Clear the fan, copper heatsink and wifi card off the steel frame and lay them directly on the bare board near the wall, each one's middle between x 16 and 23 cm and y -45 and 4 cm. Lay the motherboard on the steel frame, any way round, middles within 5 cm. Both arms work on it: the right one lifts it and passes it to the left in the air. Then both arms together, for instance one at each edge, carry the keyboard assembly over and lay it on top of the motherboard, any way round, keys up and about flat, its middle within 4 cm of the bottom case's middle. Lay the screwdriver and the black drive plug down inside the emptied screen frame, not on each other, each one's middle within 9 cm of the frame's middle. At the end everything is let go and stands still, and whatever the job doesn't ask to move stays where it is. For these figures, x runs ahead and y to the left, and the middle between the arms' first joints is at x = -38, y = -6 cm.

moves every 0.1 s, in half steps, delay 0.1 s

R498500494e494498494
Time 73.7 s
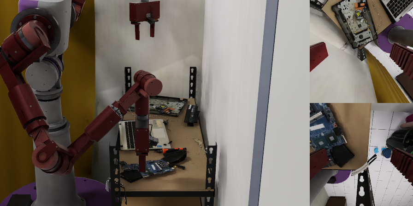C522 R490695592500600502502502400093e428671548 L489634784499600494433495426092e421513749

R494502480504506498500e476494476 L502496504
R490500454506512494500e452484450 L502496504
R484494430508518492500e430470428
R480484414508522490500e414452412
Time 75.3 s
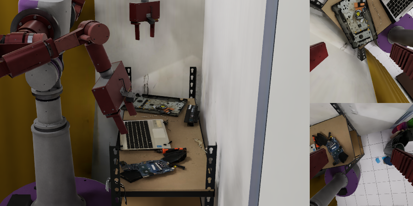C522 R481642563535593508479516404093e381588505 L489634784499600494433495426092e421513749

R496486532e510452506
R498498514e504484502
R498502506
R498504502
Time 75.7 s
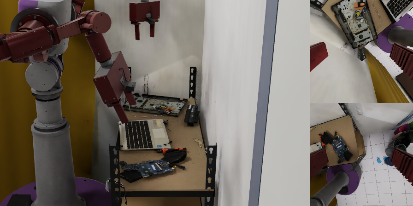C522 R481638568535593509482517403093e383578506 L489634784499600494433495426092e421513749

R498504502
R498504504
R498504504
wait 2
L504516496500498500472
L508532492500498500472
L516568484502496500490e538498532
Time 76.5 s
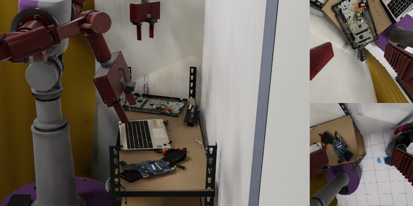C522 R481638568535593510482517403093e383578506 L490636784500600494434495425071e423513750

L522596476502494500500e558502544
L524614470502494502500
L526620470502494502500
L526620472502494502500e594538532
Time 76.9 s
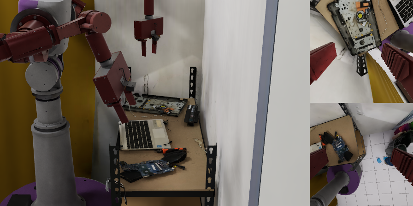C522 R481638568535593510482517403093e383578506 L495656779500600496437497422066e436516755

L526618472502492502500e594542538
L522610470500494502500
L522610472502494502500
L522608474502494500500
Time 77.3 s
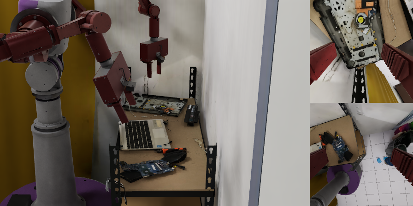C522 R481638568535593510482517403093e383578506 L501680773500600498441498419066e454527759

L520608476502494500500e576572514
L520602476502494502500e568572514
L518596478502494502500
L512568484
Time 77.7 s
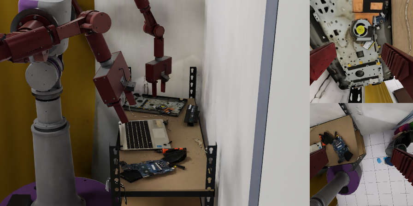C522 R481638568535593510482517403093e383578506 L506702768500600499445499416066e468541759

L506544490
L504520494
L502504498
hold
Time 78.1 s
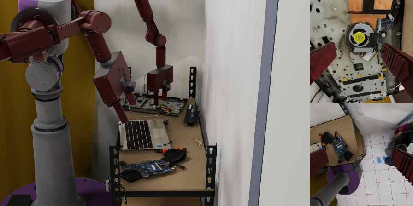C522 R481638568535593510482517403093e383578506 L508710767499600500446500416066e474549759

hold
L500508498
L500514496
L502520496500502500500
L502526496
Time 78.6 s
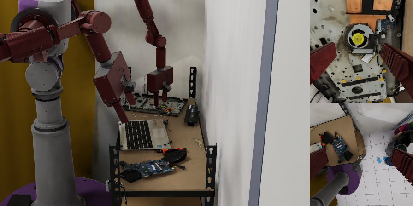C522 R481638568535593510482517403093e383578506 L508712766499600500446500416066e475550759

L500520498
L498510498
Le506500514
Le504498514
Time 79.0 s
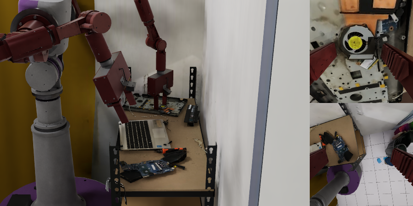C522 R481638568535593510482517403093e383578506 L508715765499600500445500416066e476553759

hold
hold
hold
L502500500500502500460
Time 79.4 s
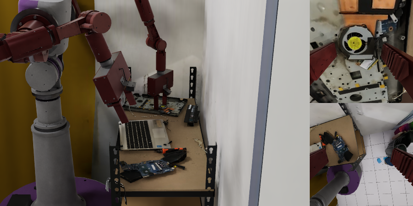C522 R481638568535593510482517403093e383578506 L508715765499600500445500416066e476553761

L502500500500502500460
L500500500500500500460
L500500500500500500460
L500500502500500500460
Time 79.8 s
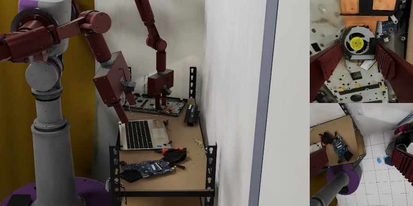C522 R481638568535593510482517403093e384577507 L508715765500600500445500416047e476552761

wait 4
R508512514500500502500 L500488500
R516524530498502504500 L500476500
R530552558496502508500 L508462480
R542572584496502510500 L516450462498502496490
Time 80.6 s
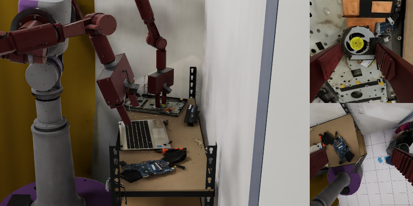C522 R484642573534594509480517404093e390568510 L508712764499600500445499416047e475550760

R546586596494502514500 L530462424496504490490e476474478
R548590600492502514500 L540478392492504488490e484490472
R550590600494502512500 L543490376492506488490
R550588602494502512500 L545494374492504486490
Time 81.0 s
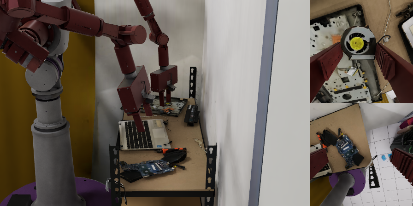C522 R494659594526596505475512404093e425545527 L515705747506600496443500418047e470547754

R550588602494502512500 L543500372492504488490e494520460
R548588604494502512500 L545504374492504488490e498528462
R550588604494502514500 L543510374492506488490
R550588604496502512500 L541512372492504490490
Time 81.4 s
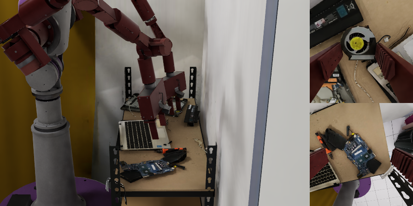C522 R506677615518598501472506404093e458547551 L525704720515598490441501419047e469552744

R546586600496504512500 L536522386494502492490
R546582596494504512500 L532530400496504492490
R532560572496502508500 L518540438498504496490
R516536544498500506500 L506546472
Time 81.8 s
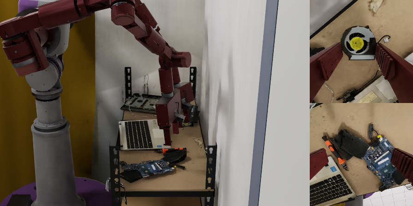C522 R517694635510599497469501405093e478560572 L533709697522596485440501420047e469561736

R506518520 L500536490
R502504506 L500522498
L498510500
hold
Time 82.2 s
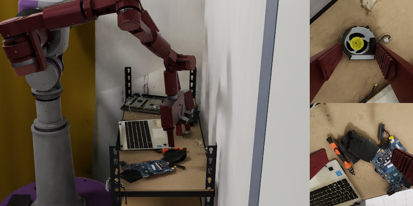C522 R520697639509600496468499405093e481565578 L533715694521597485439500420047e472568736

hold
hold
R500500500500500500472 L500500500498500498514
R500500500500500500472 L500500500498500498511
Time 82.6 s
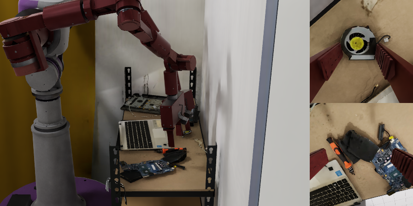C522 R520697639509600496468499405084e481565578 L533715695522596484440501420049e472568736

R500500500500500500489 L500502502500500500506
hold
hold
hold
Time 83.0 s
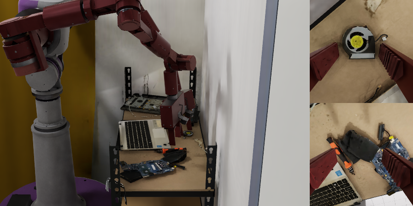C522 R520697639509600496468499405065e481565578 L534715695522596484440501420058e472567737

hold
L498488502
L496476504
R506504518500504500500 L492464518504512500500
R510508536500506498500 L490454528506524500500
R518516574502512498500 L490466550510546502500
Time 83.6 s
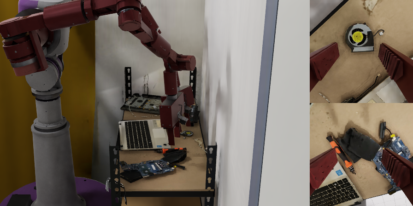C522 R519697641508600496467499406065e482566581 L532710698521597485435502424058e472563739

R526524604502520500500 L488482568514564502500
R529528624500522500500 L486490578516570504500
R531528628500520500500 L484492578518574504500
R529528626500518500500 L486494578516574502500
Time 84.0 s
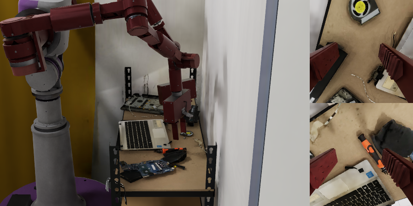C522 R526702663509599496453500412065e486574599 L529707712512599488407507465058e476557752

R526528622500518500500 L486494580516574502500e518490560
R524526614500514500500 L484496586516566504500
R520526606500512502500e484582596 L484500592514560504500
R514518576500508502500e484568566 L482506602512548502500
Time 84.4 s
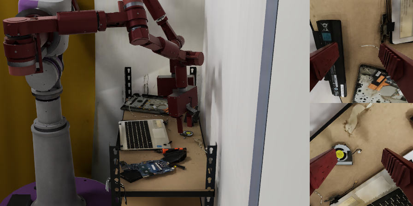C522 R533707687509599495442500418065e486588621 L526706729505600495402506519058e479555764

R506514548 L480508610510540502500
R502506520 L480510610508536502500
R500502506 L480510608508532500500
L486508578506524500500e498492534
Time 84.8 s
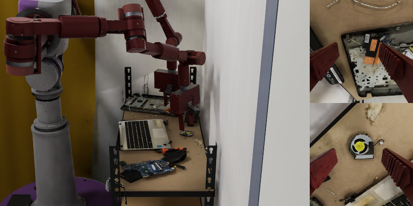C522 R535709696508600495440500420065e483597630 L521708751502600501413502549058e480552776

Re504514488 L492504548502514500500
Re504512488 L496502520
L498500506
hold
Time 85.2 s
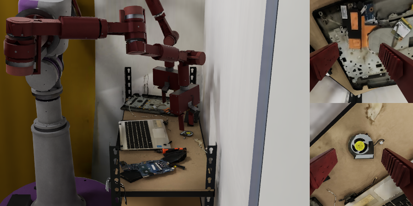C522 R534709696507600495440500420065e483598630 L519708761503600502417501556058e480551781

hold
hold
hold
hold
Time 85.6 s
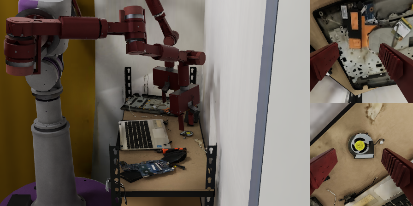C522 R534709696508600495440500420065e483598630 L519708761503600502417501556058e480551781

hold
hold
hold
R498512498 L502510498502500502500
R496524496500496500500 L502522498
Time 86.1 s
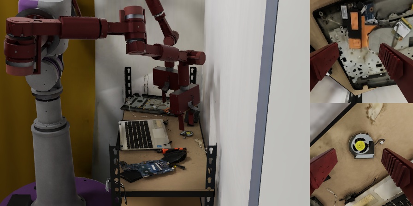C522 R534709696508600495440500420065e483599630 L520708761503600503417501556058e480552781

R496534496500492500500 L500530498502498502500
R498540496500494500500 L500534500
R498528498e500532492 L500524500
R498514500e500524490 L498512500
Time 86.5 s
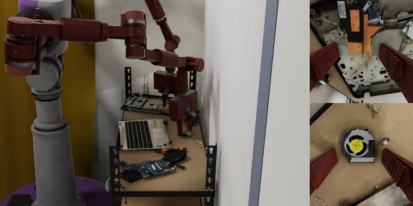C522 R533716696508600495444500417065e483603629 L520714760501600503417499556058e482556780

R500506500 L500504500
hold
hold
hold
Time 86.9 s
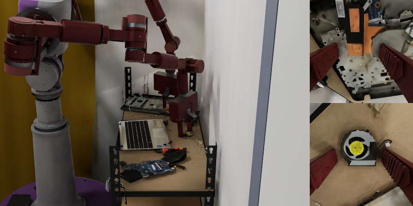C522 R533717696508600495443500418065e483605629 L520715760502600503417499556058e483557779

hold
L500502500
hold
hold
hold
hold
hold
L500502500
L500504500
hold
hold
hold
hold
L500502500
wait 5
R498500500500500500460 L500502500500500500460
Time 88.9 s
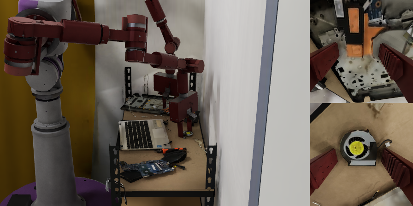C522 R533717696508600495443500418065e483605629 L520716760501600503417499556058e483558779

R500500500500500500460 L500502500500500500460
R500500500500500500460 L498500500500500500464
R500500500500500500460 L500500500500500500466
R500500500500500500460 L500500500500500500466
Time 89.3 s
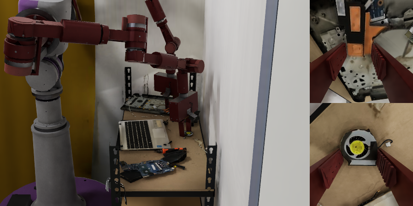C522 R534717696508600495443501418047e483605629 L520716760502600503417500556035e483558779

L500500500500500500466
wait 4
R500490500 L500488500
R500480500 L500476500
R504466480500500498490 L502460482498488500490
R508456460 L506450464494476498490
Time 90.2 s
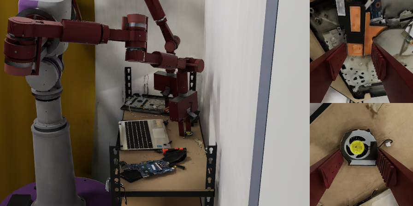C522 R533715695508600495444500417047e484604626 L520713760502600503416500554035e482556779

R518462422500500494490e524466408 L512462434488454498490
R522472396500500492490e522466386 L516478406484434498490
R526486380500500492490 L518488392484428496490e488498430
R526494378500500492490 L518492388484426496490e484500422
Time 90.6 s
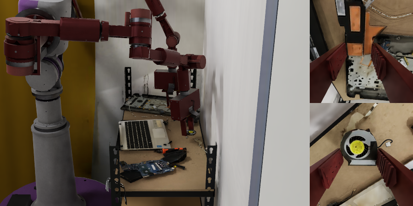C522 R536709678511599495444502417047e488597609 L522706745503600495402504517035e479552773

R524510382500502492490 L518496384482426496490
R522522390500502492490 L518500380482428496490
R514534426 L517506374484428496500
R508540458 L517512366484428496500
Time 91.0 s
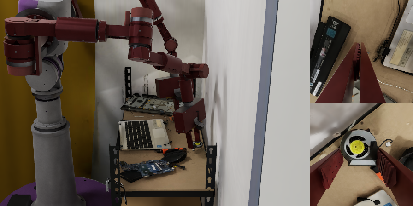C522 R541711655517598495444505418047e488593590 L527705719511598486409505460000e476553758

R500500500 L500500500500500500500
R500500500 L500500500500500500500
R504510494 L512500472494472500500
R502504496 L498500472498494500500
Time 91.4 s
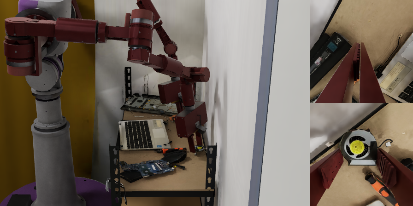C522 R541713653518598495444506417047e488594588 L529706710516598485419504441000e474555749

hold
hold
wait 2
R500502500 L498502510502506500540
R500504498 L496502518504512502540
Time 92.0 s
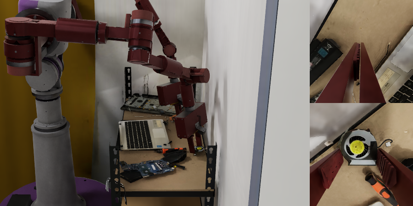C522 R541714653518598496444506417047e488594588 L528706708515598485419504441009e473556747

R500508496 L490504542508526506540
R500512496 L484504562512536508518
R500510496 L482504576514542508505
R498506498 L480506580516546508500e516498542
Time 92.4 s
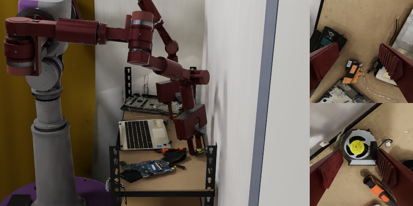C522 R541716653517598495444506417047e488595588 L526707720508599490407504465058e475555753

L482506576514542508500
L484504570512540508500
L488504548510528506500
L494502530506516504500
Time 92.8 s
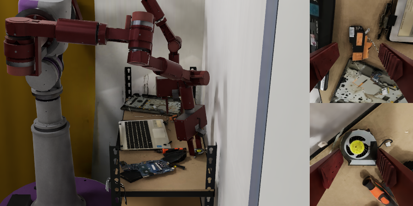C522 R541716652517598495444506417047e488595588 L523708733502600498401501490058e477555759

L496500514502506502500
L498500504
hold
hold
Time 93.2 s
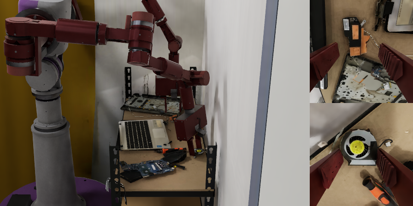C522 R541716652517598495444506417047e488595588 L522708735500600499400500495058e478555759

L500500502500500500488
L500500502500500500488
L500500500500500500495
hold
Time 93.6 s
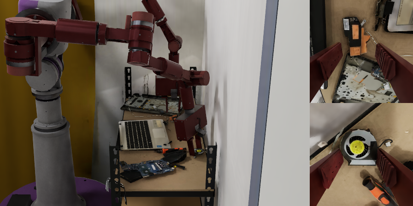C522 R541716652517598495444506417047e488595588 L522708735500600499400500495048e478555760

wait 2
L500504502500504500500
L500510504
L502520508500506500500
L502526510500510500500
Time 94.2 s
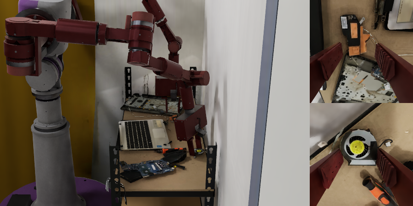C522 R541716652517598495444506417047e488595588 L521710736500600499400500497047e478556760

L502530508502508502500
L500530504
L500524502
L498518500
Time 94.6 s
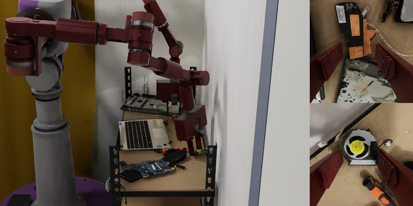C522 R541716652517598495444506417047e488595588 L522715738499600500400499501047e481561761

L500510498
L500506500
hold
hold
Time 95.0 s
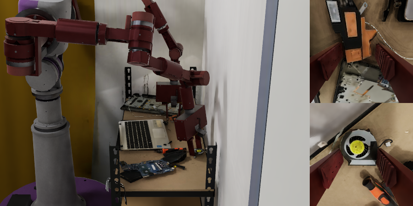C522 R541716652517598495444506417047e488595588 L522717738499600500400499501047e481562761

hold
hold
L500500496
L502500494
L502502496
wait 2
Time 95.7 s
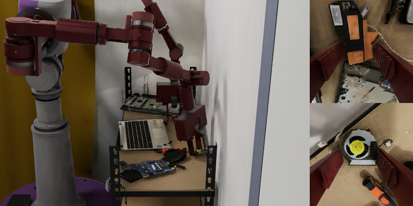C522 R541716652517598495444506417047e488595588 L523717737499600500400499502047e481563760

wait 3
L500502500498502500495
L500502500500502500495
L500500500500500500492
L500500500500500500492
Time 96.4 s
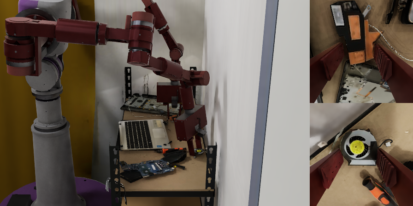C522 R541716652517598495444506417047e488595588 L523718737500600500400500502041e482563760

L500500500500500500492
L498500500500500500492
L500500500500500500492
L500500500500500500492
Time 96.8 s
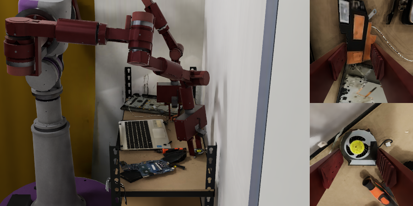C522 R541716652517598495444506417047e488595588 L523718737500600500400500502033e481563760

L500500500500500500495
L500500500500500500495
R500500500500500498514 L500496500500500500506
R500500500500500498510 L500492500
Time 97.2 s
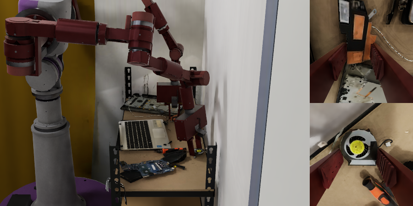C522 R541716652518598495444506417049e488595588 L523718737500600500400500502032e481563760

R500490500500500500505 L504482494498496498500
R496480502 L504472488498494498500
R480464494500494502500 L512474464492478496500
R466450488500488504500 L518480438486462492500
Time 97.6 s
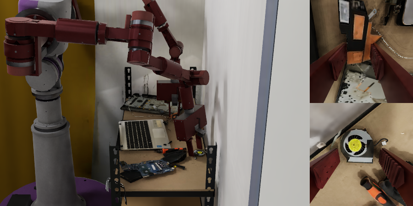C522 R540714651517598495445505417057e488593586 L524714736500600499400500497032e480560760

R438456468500474508500 L518486418482452490500
R412468452500462512500 L522490406480446490500
R398476442498456516500 L522496402480444490500
R392478438498452516500 L522502402480442488500
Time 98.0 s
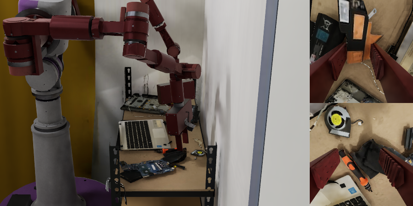C522 R525706645510599498465502406057e485585574 L528711718510599487409504460032e478559755

R390484438500454516500 L522506404480444490500
R392488438500458516500 L520510406482448490500
R396498442500464514500 L516516428486460492500
R400506444500468510500 L508522448490472494500
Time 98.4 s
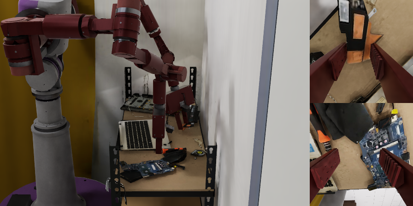C522 R502703632499600499499499400057e479580559 L532713698524595480432502426032e475563744

R408512448500472510500 L504518476496486498500
R414512450500476508500e478486466 L498512492
R438510466500484506500e484486480 L500506500
R462506480500490504500
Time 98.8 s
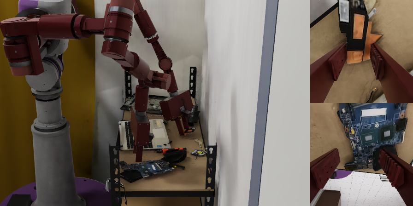C522 R482706621491600498519499402057e474578550 L533716693527594480440500420032e474566740

R484502490
R494500496
hold
hold
